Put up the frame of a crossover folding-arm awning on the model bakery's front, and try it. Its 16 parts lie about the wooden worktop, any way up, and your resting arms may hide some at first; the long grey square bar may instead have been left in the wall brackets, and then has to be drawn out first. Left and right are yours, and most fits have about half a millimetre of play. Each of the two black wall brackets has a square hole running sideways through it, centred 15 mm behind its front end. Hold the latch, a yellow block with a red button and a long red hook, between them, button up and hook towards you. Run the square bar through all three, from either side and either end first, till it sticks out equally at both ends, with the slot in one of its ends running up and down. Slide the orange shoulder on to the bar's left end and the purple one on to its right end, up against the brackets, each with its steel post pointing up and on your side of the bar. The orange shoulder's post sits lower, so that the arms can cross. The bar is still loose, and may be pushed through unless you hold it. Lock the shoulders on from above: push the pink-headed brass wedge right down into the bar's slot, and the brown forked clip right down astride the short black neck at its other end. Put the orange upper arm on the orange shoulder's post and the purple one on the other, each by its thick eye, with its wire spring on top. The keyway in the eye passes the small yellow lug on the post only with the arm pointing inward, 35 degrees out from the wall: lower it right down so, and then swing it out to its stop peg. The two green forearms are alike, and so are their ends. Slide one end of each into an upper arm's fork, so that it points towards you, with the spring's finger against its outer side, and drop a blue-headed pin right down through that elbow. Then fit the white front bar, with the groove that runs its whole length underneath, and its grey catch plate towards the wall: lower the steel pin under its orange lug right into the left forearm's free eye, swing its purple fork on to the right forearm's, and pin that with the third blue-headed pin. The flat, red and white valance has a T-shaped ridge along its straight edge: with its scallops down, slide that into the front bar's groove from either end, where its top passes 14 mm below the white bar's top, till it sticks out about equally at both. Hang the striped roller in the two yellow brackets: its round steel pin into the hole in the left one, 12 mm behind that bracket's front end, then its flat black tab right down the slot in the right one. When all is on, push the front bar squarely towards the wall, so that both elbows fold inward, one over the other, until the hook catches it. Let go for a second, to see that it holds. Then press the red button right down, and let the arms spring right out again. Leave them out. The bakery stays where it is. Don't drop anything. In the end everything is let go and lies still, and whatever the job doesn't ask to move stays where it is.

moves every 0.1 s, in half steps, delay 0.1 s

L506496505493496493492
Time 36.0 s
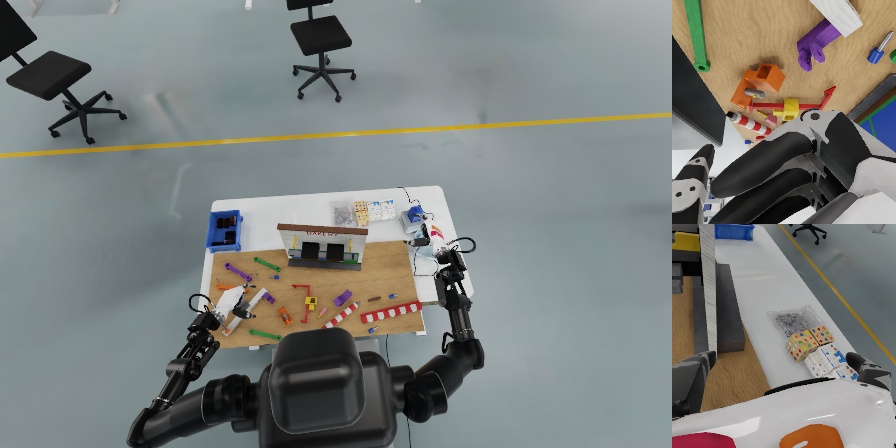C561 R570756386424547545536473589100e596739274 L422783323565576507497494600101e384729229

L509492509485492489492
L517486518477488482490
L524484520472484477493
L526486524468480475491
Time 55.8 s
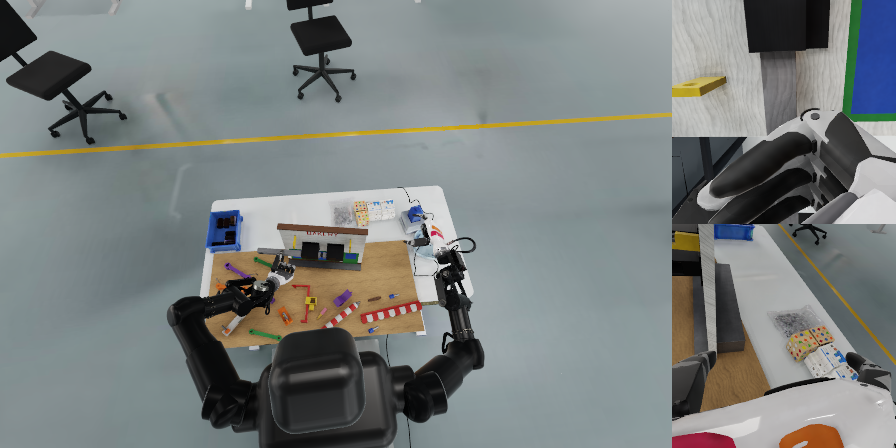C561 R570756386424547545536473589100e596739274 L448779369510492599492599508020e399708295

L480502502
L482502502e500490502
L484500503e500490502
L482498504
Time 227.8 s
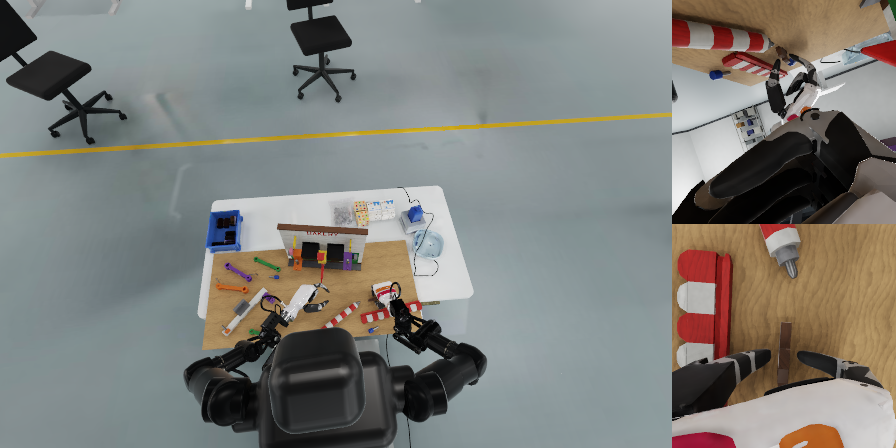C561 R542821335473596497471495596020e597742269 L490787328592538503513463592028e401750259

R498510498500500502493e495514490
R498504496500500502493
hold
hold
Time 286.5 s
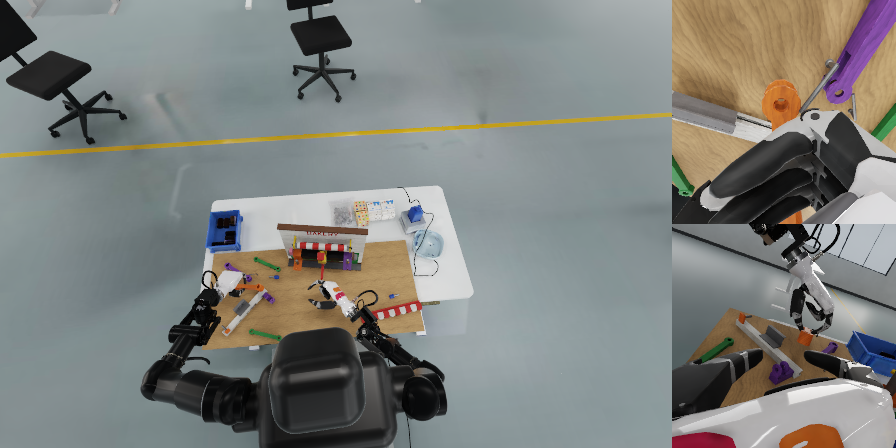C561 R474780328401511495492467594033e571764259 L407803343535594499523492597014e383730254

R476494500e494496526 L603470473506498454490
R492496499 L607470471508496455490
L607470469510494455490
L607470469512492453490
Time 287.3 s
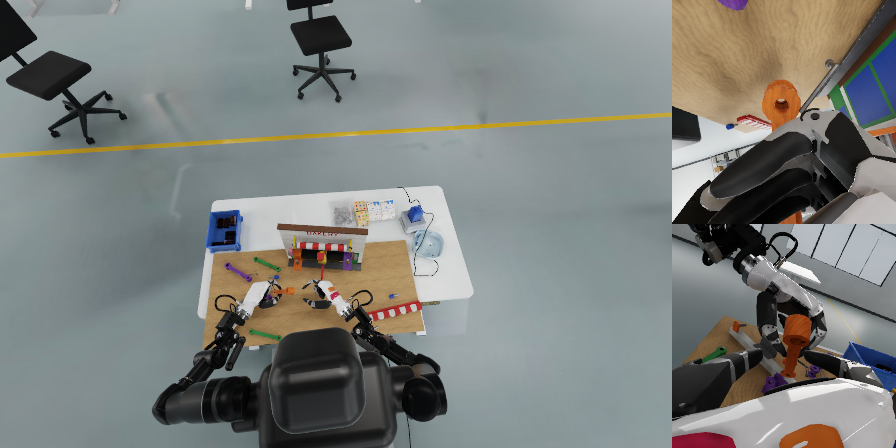C561 R470779328400508495492465593033e569764264 L447790333582555517502467594014e390742241

L555484487508494477490
L545488488508496483490
L523494494505498490490
L506500497
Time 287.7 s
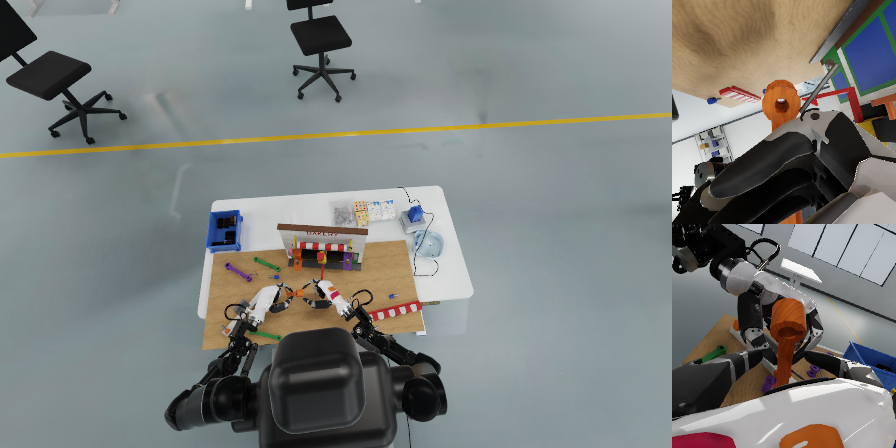C561 R470779328401509495492465593033e570763264 L457787330588541523494462592014e396747237

hold
hold
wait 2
R488500499
R478502498
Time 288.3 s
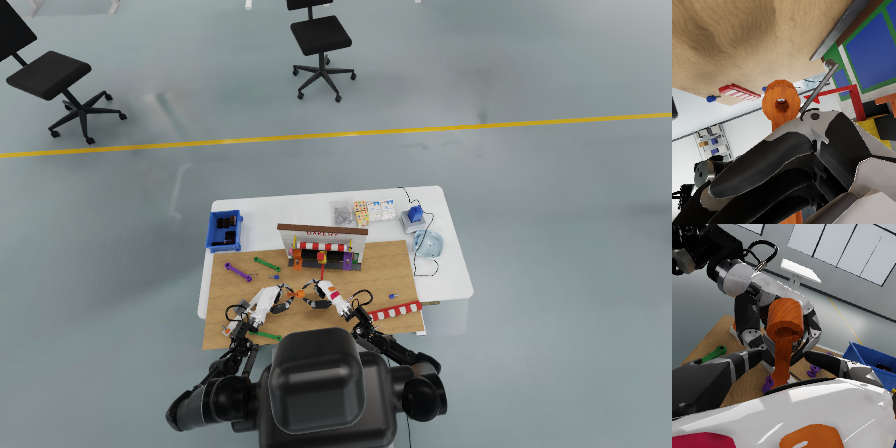C561 R470779328401509495492465593033e569763265 L457787330589540523494462592014e397748237

R478500496
R482500496
R482500498500502500500
R482500498
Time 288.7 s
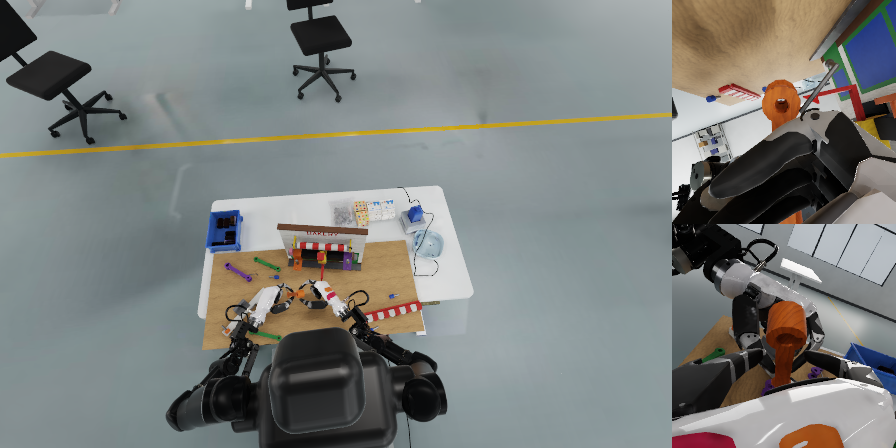C561 R467780328401509495492465593033e567764265 L457787330589540523494461592014e397748237

R484500497e493498513
R486502499e495496516
R486502499
R490500499500500500487
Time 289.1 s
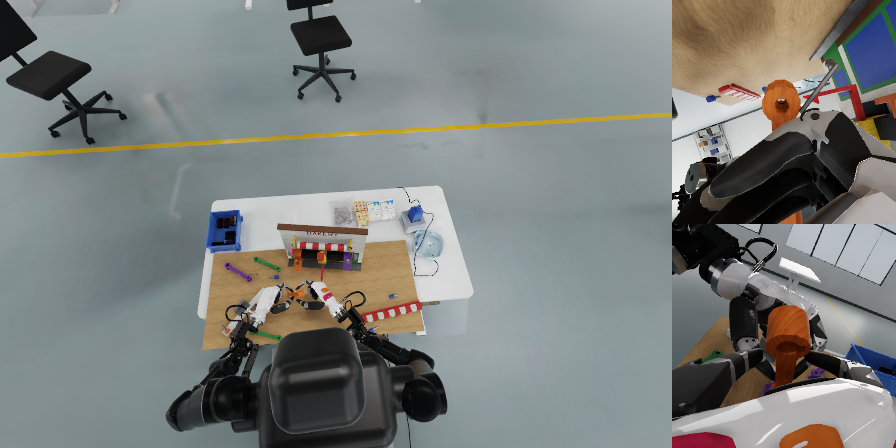C561 R464780328400509496493465593033e565764267 L457787330589540523494461592014e397748237

R494498499498500500487
hold
hold
hold
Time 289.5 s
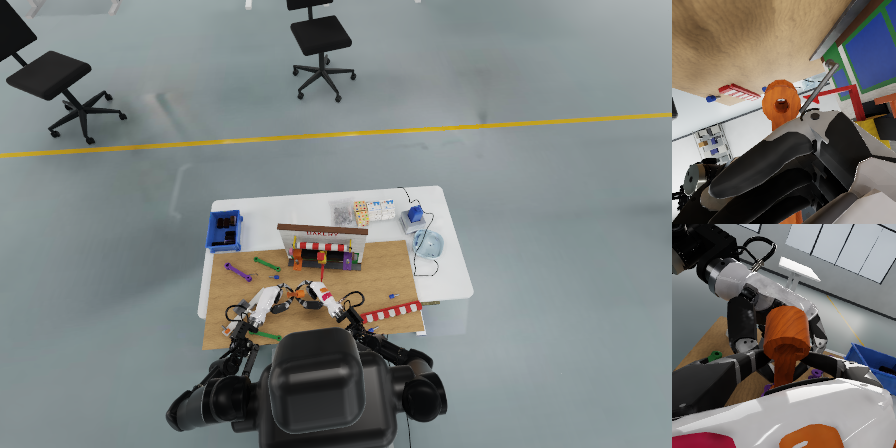C561 R463780328401509496493465594020e564764267 L457787330589540523494461592014e397748237

hold
R500498500500500500482
R500500500500500500482
R500500500500500500491
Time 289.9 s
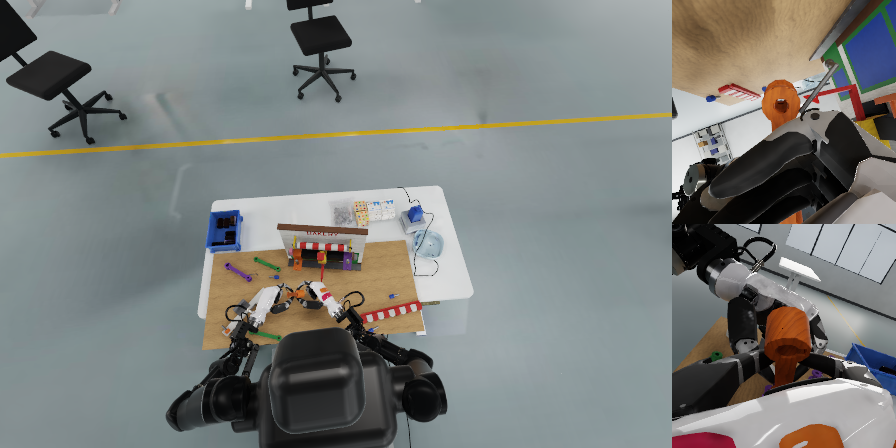C561 R463780328401509496493466594013e564764267 L457787330589540523493461592014e397748237

R500500500500500500491
R500500500500500500491
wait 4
L500500500500500502514
L500500500500500502506
hold
hold
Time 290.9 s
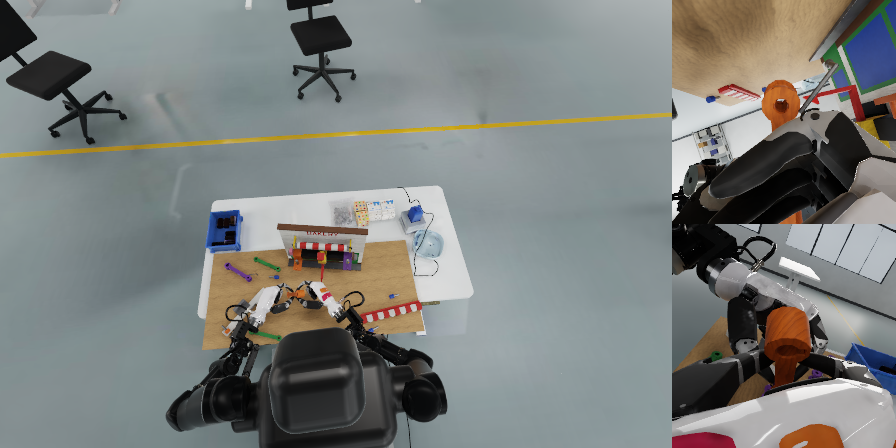C561 R463780328401509496493466594013e564764267 L457787330588540523493462592014e397748237

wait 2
L500500500500500500509
L500500500500500500509
L500500500500500500506
hold
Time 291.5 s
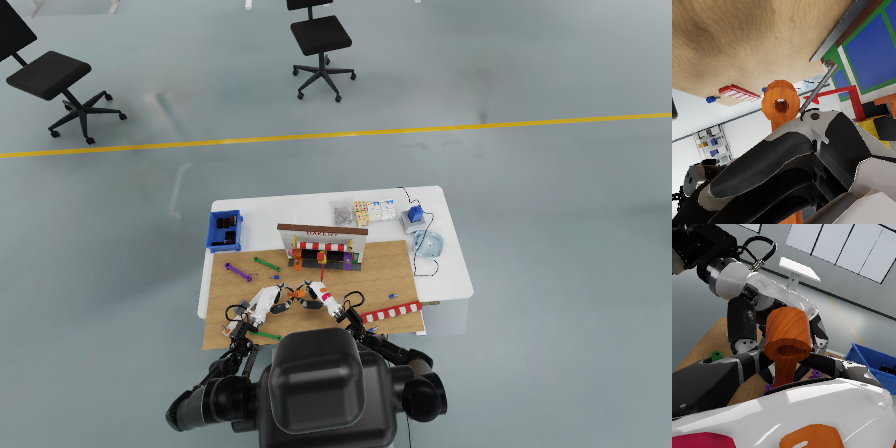C561 R463780328401509496493466594013e564764267 L457787330588541523494462592018e397748237

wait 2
L502500500500500500507
L502500500500500500507
L502498500500500500505
hold
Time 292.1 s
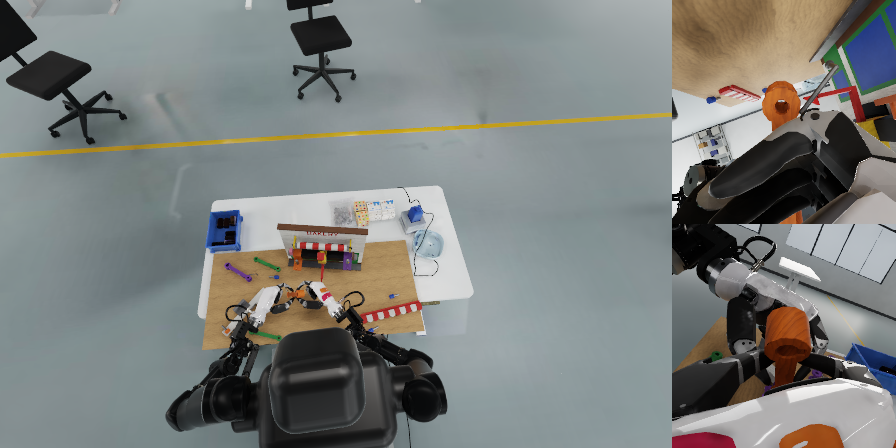C561 R463780328401509496493466594013e564764267 L457788330588541523494462592021e397747237

hold
hold
L492496497
L484494497
L467490491
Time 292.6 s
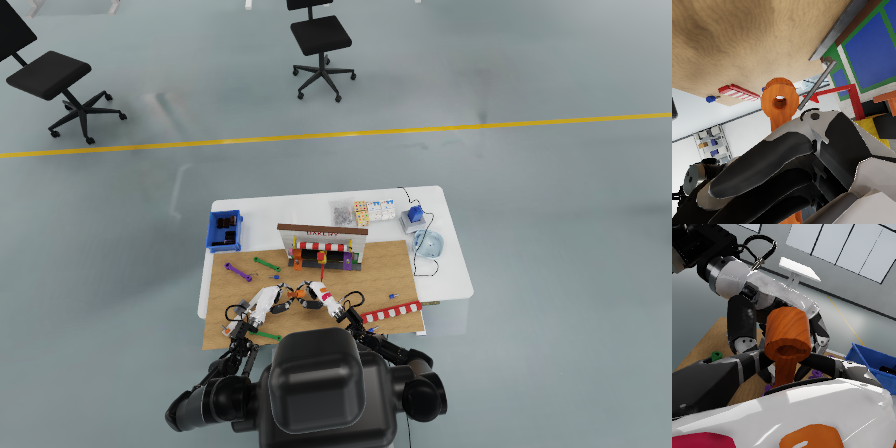C561 R463780328401509496493466594013e564764267 L457787330588541523494461592021e396747237

L457484486
L471492489
L491502493
hold
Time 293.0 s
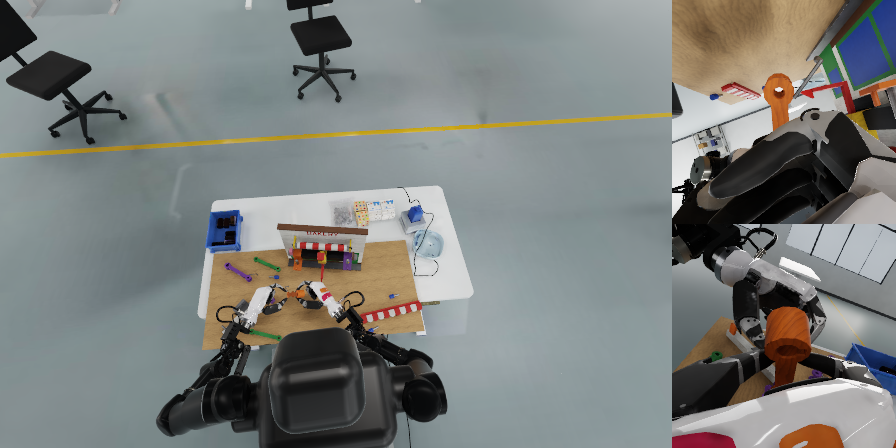C561 R463780328401509496493466594013e564764267 L451784328588541524493461592021e393743235

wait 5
L486492499
L474486498
R504486496500492500491 L456496498
R508474495500484498491 L446508495
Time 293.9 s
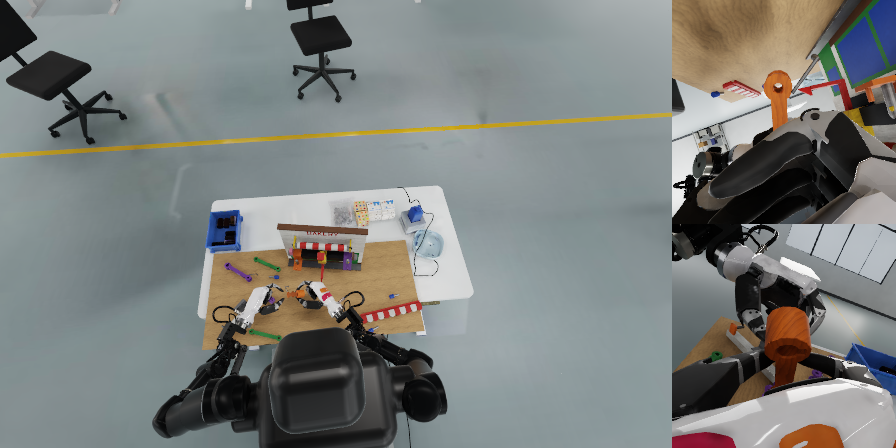C561 R463780327401509494491466594013e565763268 L447783328589540523494461592021e391742234

R520460498501474494491 L448514495
R527454494499464492491 L458514496
R535438495501458490491 L478508498
R537426493501454488491 L490506501
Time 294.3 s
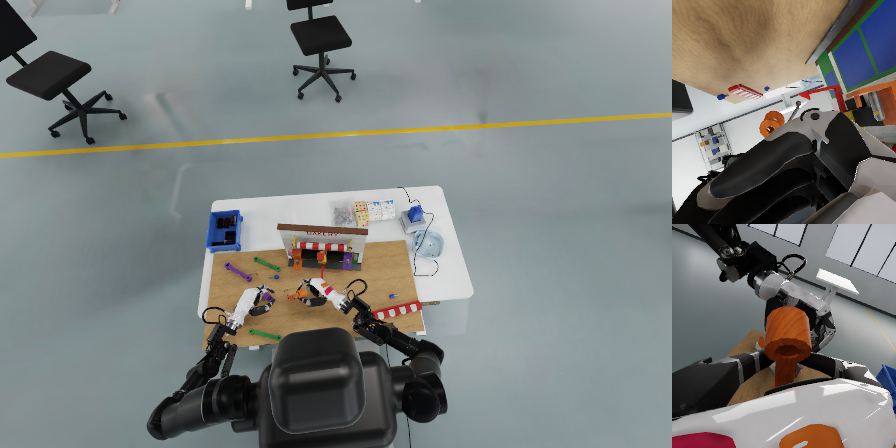C561 R465773325404511476473468591013e572758274 L440784327589540523494461592021e389739233

R533422495503456488491
R528424496503458488491
R520434498503464490491
R516442501503470492491
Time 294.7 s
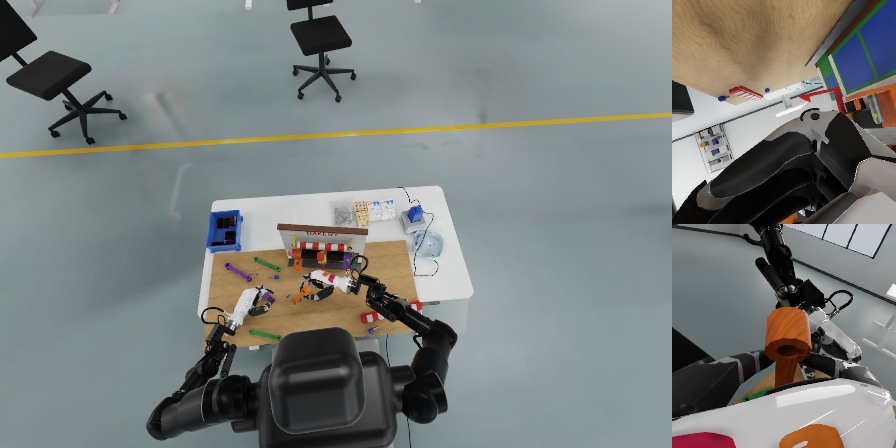C561 R472758321419518444442472576013e580745286 L439784327588541523494462592022e389739233

R510456499501478492491
R506464501503484494491
R502482502500492498492
R502494504
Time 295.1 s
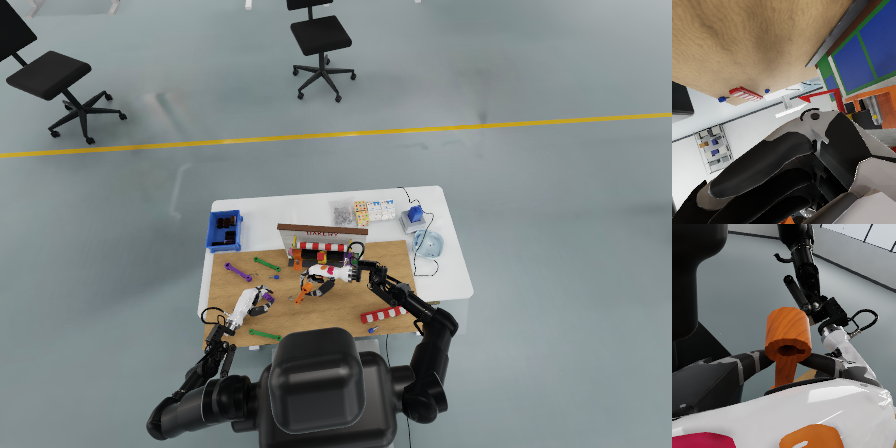C561 R474748321432522431427475564013e579737294 L438785327588541523494462592022e389739233

hold
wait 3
L506484501496504498506
L510468501490510495506
L518452502485518493507
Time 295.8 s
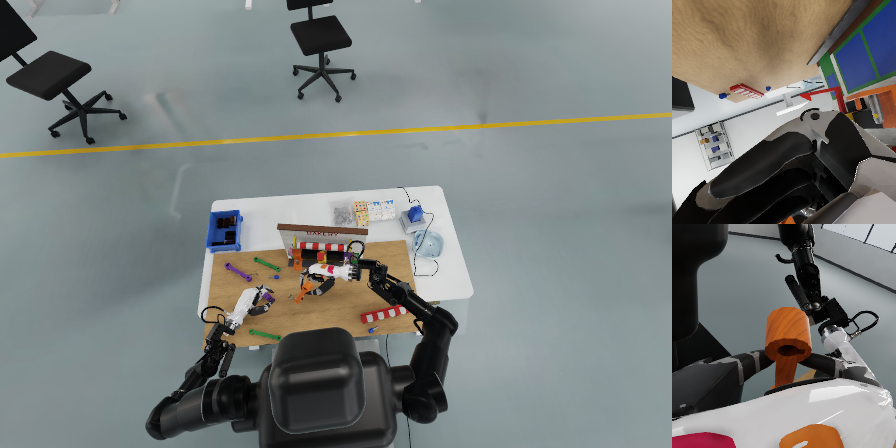C561 R475748321432522430427475564013e579736294 L439784327589540522494463593023e389738233

L524450502479524490506
L532444503475530490506
L536442505471534489505
L538440505471536487507
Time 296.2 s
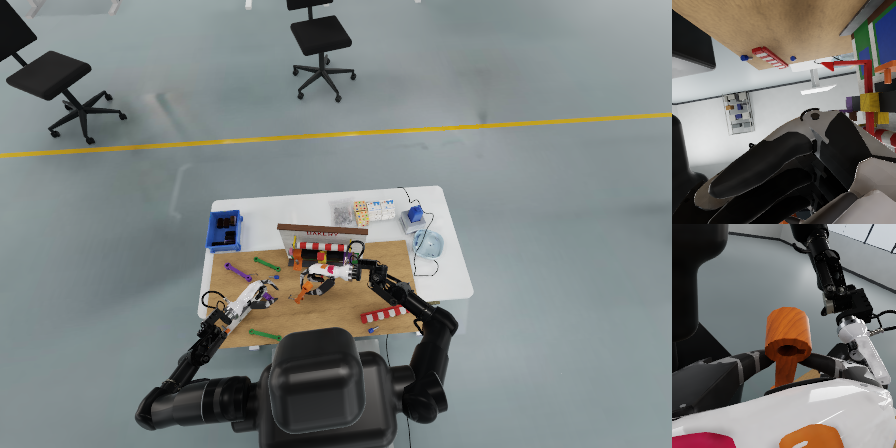C561 R475748321432522430427475564013e579736294 L445773327594533496510483598027e383732241

L536442507471536487506
L535444511471534487506
L537444511473534488505
L539448509475532486500
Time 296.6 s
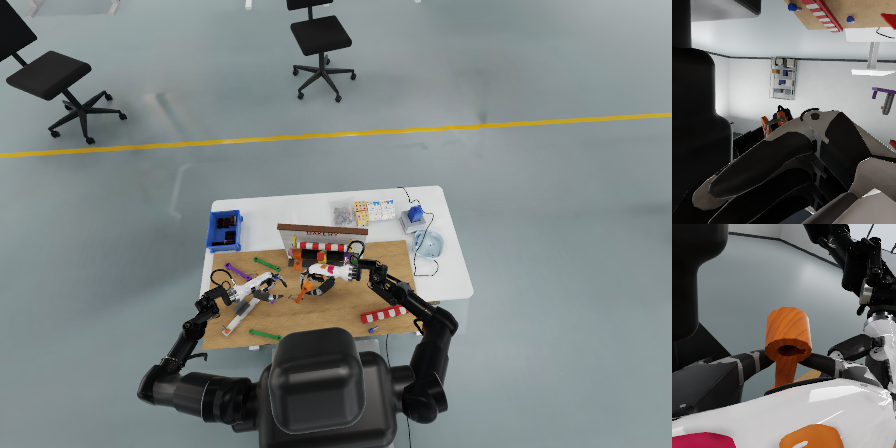C561 R475748321432522430427475564013e579736294 L453763327592518465534505594031e382729255

L539450509477528486500
L538458505479524490500
L536464503483522492500e515476562
L532474497489516493500e508474545
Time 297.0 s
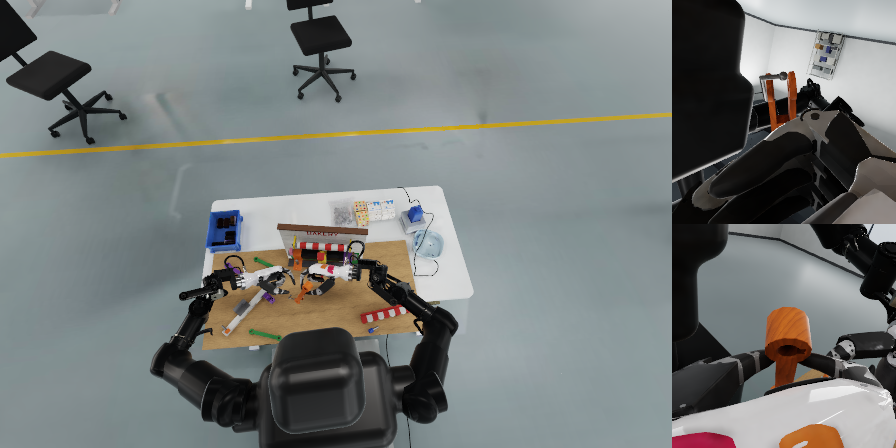C561 R475748321432522430427475564013e579736294 L460755327584501446553518583031e386729268

L526474500496508496500
L514488497
L506496499
hold
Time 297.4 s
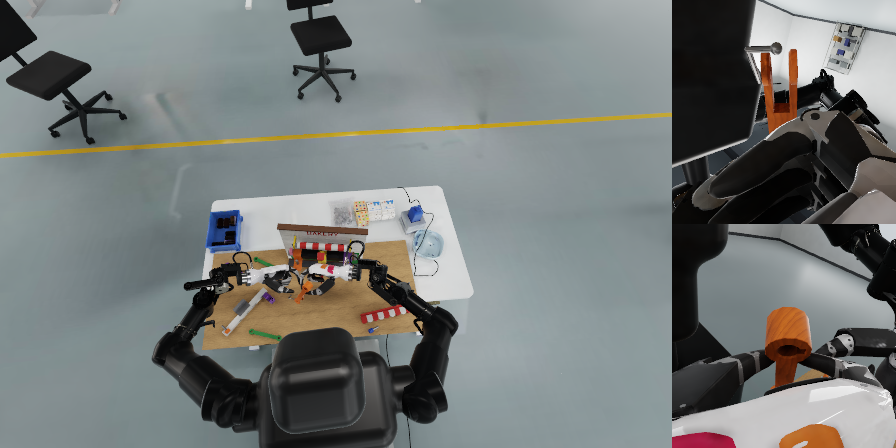C561 R475748321432522430427475564013e579736294 L464752327581496441558519579031e387726273

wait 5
L506500495
L511500491
L509500491
L505502492e492482501
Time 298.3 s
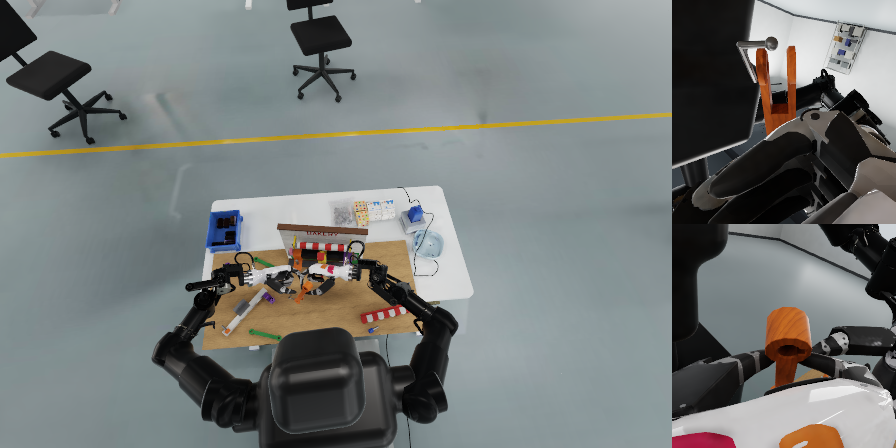C561 R475748321432522430427475564013e579736294 L466751326581496441559519579032e387725273

L505502492e490478501
L500494500
L502496498
L504500496
